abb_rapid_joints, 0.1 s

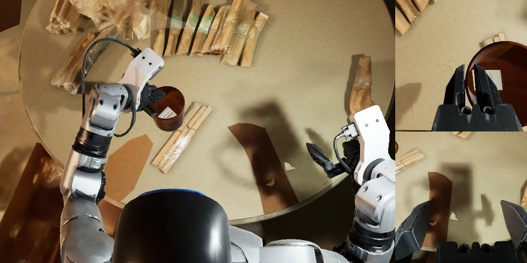R joints 0 -44 -41 -35 -6 80 84, 239 -273 188, 71 33 -62, 39 -92 -4, 84. L joints -50 27 -17 12 -6 70 -47, 385 69 101, 44 -52 -73, -69 -72 10, 11. Camera 2 -9 850, 36 -1 -93, -1 -100 1
T_ROB_R: MoveAbsJ [0.2,-44.0,-40.9,-35.3,-5.9,79.6,84.4], vmax, fine, tool0;
T_ROB_R: g_MoveTo 84.0;
T_ROB_L: MoveAbsJ [-49.8,27.3,-17.4,11.9,-5.7,69.5,-47.5], vmax, fine, tool0;
T_ROB_L: g_MoveTo 10.8;

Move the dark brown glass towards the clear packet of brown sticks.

T_ROB_L: MoveAbsJ [-51.7,23.0,-19.4,11.5,-5.1,70.0,-45.9], vmax, fine, tool0;
T_ROB_L: g_MoveTo 0.0;
